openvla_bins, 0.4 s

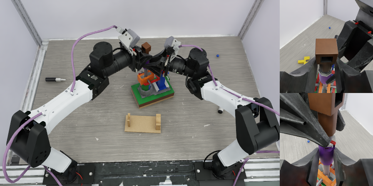R 29 -118 868, -94 -30 14, 33 -83 45, 24. L 26 -148 824, 81 -49 32, 58 70 -41, 28. Camera 959, -1 -51 -86

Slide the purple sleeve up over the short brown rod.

128 126 124 129 128 129 52 127 128 128 128 128 127 25
